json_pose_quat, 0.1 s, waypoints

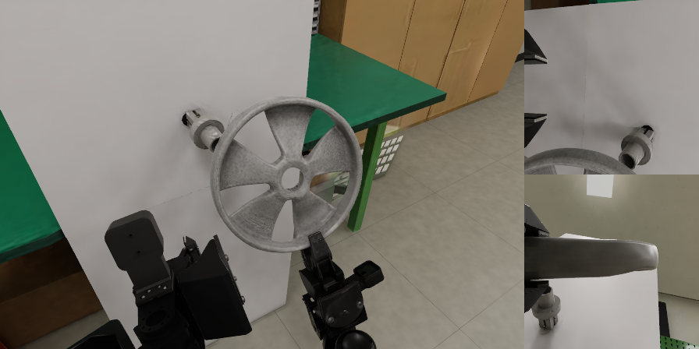R 503 -295 17, 46 1 89, 85 -30 -43, 38. L 556 -35 113, 86 -35 -36, -30 -94 18, 50. Camera 189 81 559, 60 -49 -63, -63 -78 0
{"right": {"position": [0.503, -0.295, 0.017], "rotation": [0.576, -0.190, 0.136, -0.783], "gripper": 0.038}, "left": {"position": [0.556, -0.035, 0.113], "rotation": [0.161, 0.822, -0.079, 0.540], "gripper": 0.050}}

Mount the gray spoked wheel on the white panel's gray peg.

{"right": {"position": [0.510, -0.270, 0.018], "rotation": [0.574, -0.195, 0.145, -0.782], "gripper": 0.000}, "left": {"position": [0.557, -0.048, 0.123], "rotation": [0.158, 0.830, -0.070, 0.530]}}
